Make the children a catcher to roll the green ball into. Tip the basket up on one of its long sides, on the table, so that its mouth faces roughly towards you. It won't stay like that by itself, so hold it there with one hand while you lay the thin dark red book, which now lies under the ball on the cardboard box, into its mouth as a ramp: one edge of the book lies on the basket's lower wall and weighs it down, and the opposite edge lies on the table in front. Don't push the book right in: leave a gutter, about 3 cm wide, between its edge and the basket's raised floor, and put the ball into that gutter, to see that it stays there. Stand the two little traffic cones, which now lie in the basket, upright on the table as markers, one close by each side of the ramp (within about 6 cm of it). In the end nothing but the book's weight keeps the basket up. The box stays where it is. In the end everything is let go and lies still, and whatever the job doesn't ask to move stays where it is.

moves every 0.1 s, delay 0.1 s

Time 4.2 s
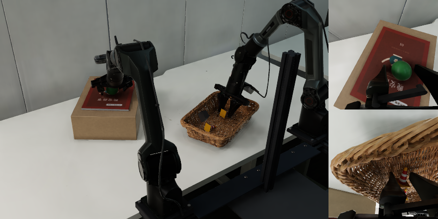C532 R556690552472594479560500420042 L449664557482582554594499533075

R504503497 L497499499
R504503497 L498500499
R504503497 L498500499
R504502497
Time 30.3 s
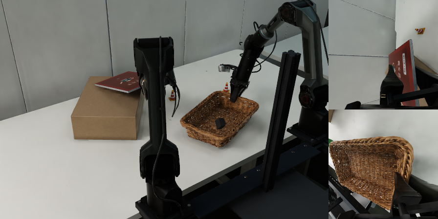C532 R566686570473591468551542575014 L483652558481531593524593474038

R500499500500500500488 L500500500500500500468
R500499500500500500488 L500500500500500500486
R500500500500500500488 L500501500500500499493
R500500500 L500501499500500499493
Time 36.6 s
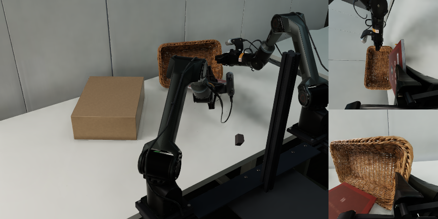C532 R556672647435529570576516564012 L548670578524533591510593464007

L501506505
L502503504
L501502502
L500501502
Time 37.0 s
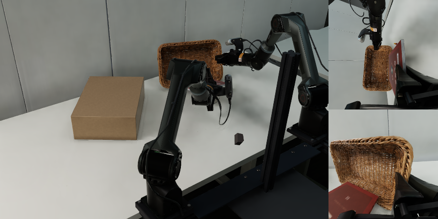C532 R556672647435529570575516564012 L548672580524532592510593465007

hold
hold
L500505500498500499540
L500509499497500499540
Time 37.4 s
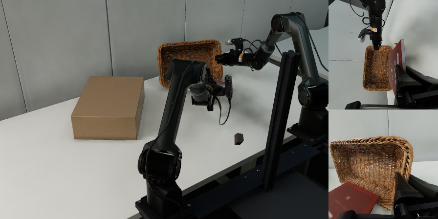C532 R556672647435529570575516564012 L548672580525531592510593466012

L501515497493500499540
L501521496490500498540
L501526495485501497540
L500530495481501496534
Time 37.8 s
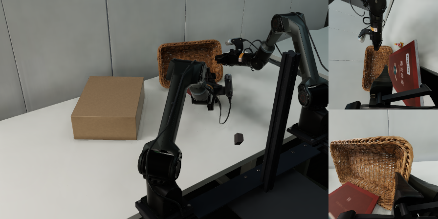C532 R556672647435529570575516564012 L548672581525533591512592463076

L500530496480501497517
L500530496481500497505
L499526498484500498500
L498523499486499498500
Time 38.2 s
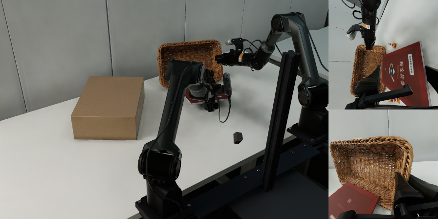C532 R556672647435529570575516564012 L549677581529545585515585450100

L497520496489499499500
L497518494491499500500
L499516486493498500500
L501515479494498500500
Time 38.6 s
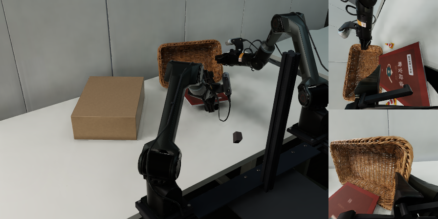C532 R556672647435529570575516564012 L549679582530550581516582444100

L504513468494499501500
L509506460495499500500
L512488458497500500500
L512478456497499500500
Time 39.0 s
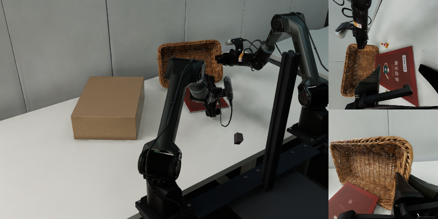C532 R556672647435529570575516564012 L550680573529552581516580443100

L507486468496499500500
L503499480495500501500
L500510488494500501500
L499514489494500501500
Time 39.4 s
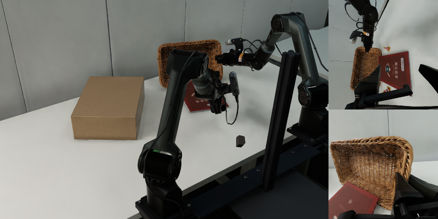C532 R556672647435529570575516564012 L553671567529549582517582445100

L499515489494500501500
L500515489494500501500
L500512491495500501500
L501509493496500501500
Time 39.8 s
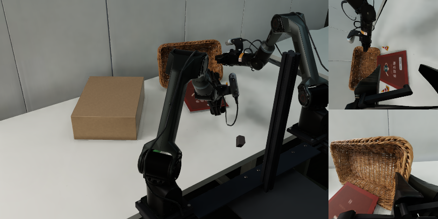C532 R556672647435529570575516564012 L552673565529552581516580443100

L501505496
L500502498
hold
hold
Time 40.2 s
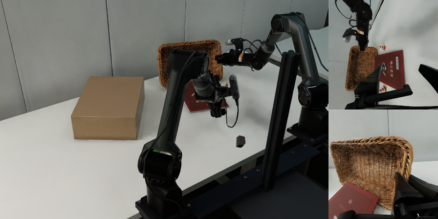C532 R556672647435529570575516564012 L552675564529554579516579440100

hold
R500500500500500500538 L493497495498498499500
R500500500500500500538 L486495490495496497500
R500500500500500500529 L469489478490490493500
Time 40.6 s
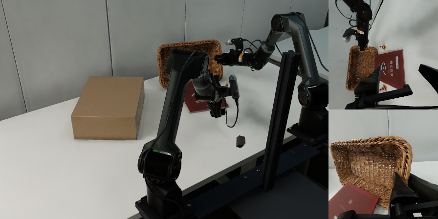C532 R556672647435529570576516564031 L552674563528555579516578440100

R499500500500500500509 L454484470486485490500
R502498496 L439480462483480487500
R506497492 L431477457482476485500
R512494481499499499500 L431477455484474484500
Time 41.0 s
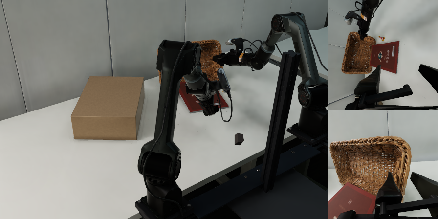C532 R557672647435529570576516563049 L541669554524562575531568433100

R516490472499499498500 L433478454486473485500
R506491458496497496500 L433477453488471485500
R494494446494494494500 L431476452489469484500
R478500437492491491500 L432476453491467483500
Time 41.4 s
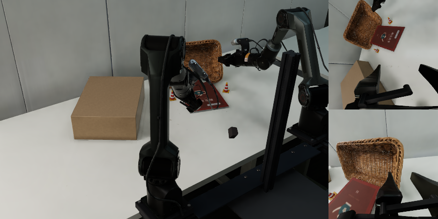C532 R562670638437533570577518561049 L516658537512571569564547440100

R467506430491488488500 L434477454493466483500
R461509425491486487500 L433476453496463483500
R461511423491485486500 L431476451498461484500
R462511422492484486500 L432476451500460485500
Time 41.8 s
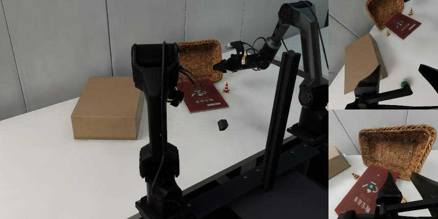C532 R552670615433547557570516569049 L493648521499574567591529469100

R463511421493483486500 L434476452501460486500
R464511421495481486500 L434476452503458486500
R464510420496480487500 L433475451504456486500
R465510420497479487500 L438478454504459488500
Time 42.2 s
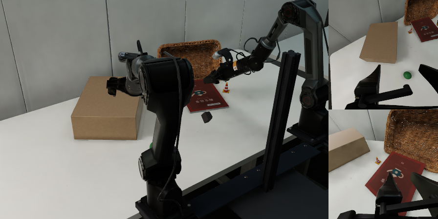C532 R540673590431560540558513581049 L471639505480574565598513516100

R466510420498479487500 L444479459504462490500
R466510420499478487500 L457481471503471493500
R466509421500478488500 L468484480503479495500
R465506423501478489500 L481490489502489498500
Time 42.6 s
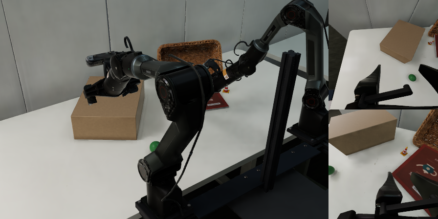C532 R528677563433571521538509592049 L454633492464575556585500553100

R464505424502478490500 L489494495501495500500
R466508426502480490500 L494495499
R468510428502481491500 L495496501
R468510427503481491500 L495495501
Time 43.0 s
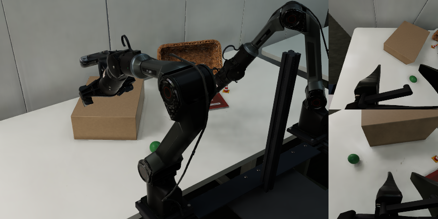C532 R516678538436577506516505599049 L452632490462575554582499558100

R467510424503482492500 L495495501
R469509426503483493500 L496497501
R470509429503485494500 L498499500
R478508446503489495500
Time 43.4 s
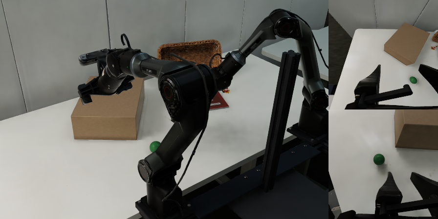C532 R504680514441581496496502600049 L451631490461574555581499558100

R486506461502492496500
R495505479502495497500
R499504490502497498500
R501504496
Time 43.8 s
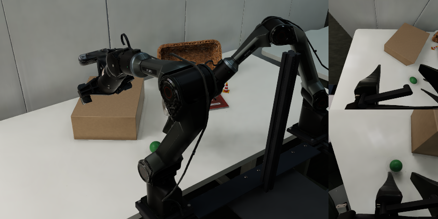C532 R499681502444583493489501599049 L451631490461574555581499559100

R501503497
R501502496
R501502496
R501502497
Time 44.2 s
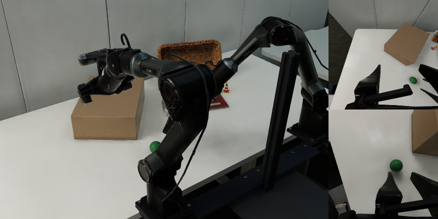C532 R499682502445583493489501599049 L451631490461574555581499559100

R501501499
hold
hold
hold
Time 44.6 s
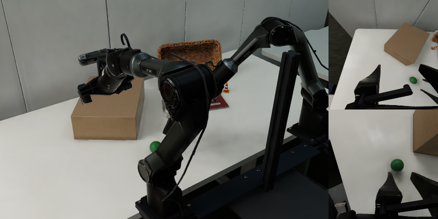C532 R500682501445583493487500599049 L451631490461574555581499559100

R497504500500500500525
R493508500500500500525
R485517500500500500513
R478525500
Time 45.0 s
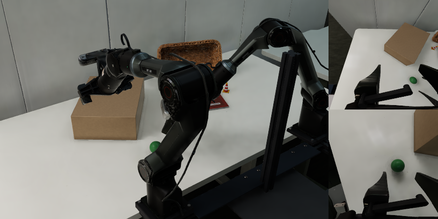C532 R499683501445584493487499599073 L451631490461574555581499559100

R477525500
R478523500
R484514501
R488507502
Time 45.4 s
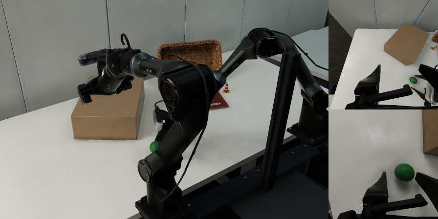C532 R493693500447585494486499599074 L451631490461574555581499559100

R493502503
R495499503
R496498503
R496497503
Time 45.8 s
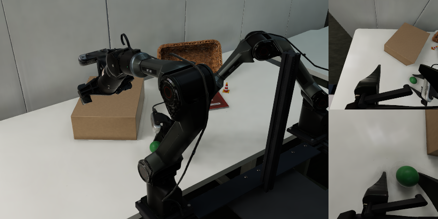C532 R491695499447584493486499599074 L451631490461574555581499559100

R496498503
R497498503
R497498503
R499499502
hold
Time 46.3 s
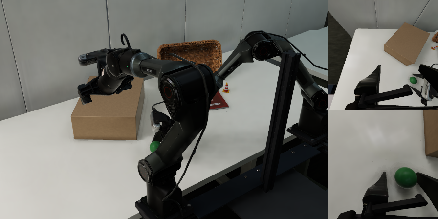C532 R490695500446584493487499599074 L451631490461574555581499559100

hold
hold
R500500500499501500460
R500500500500500500460
